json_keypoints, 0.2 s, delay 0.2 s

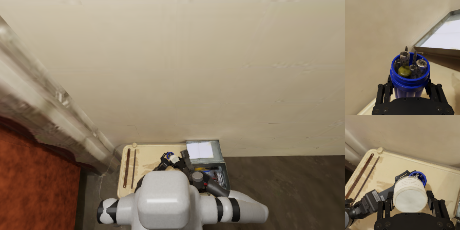R 308 -39 259, 63 48 -61, 43 -87 -25, 61. L 382 -2 111, 78 -61 -15, -62 -71 -33, 54. Camera -15 -25 1447, 50 0 -87, -1 -100 -1
{"right": {"points": [232.9, -96.4, 332.9, 290.8, -3.5, 269.2, 325.2, -73.8, 249.2]}, "left": {"points": [288.9, 71.0, 129.0, 359.5, -28.4, 98.9, 405.2, 24.0, 123.1]}}

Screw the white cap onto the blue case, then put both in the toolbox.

{"right": {"points": [245.4, -86.9, 320.4, 311.9, -12.1, 251.2, 328.6, -47.3, 241.0]}, "left": {"points": [287.4, 77.2, 145.6, 380.8, 1.0, 133.5, 395.8, 23.5, 151.4]}}
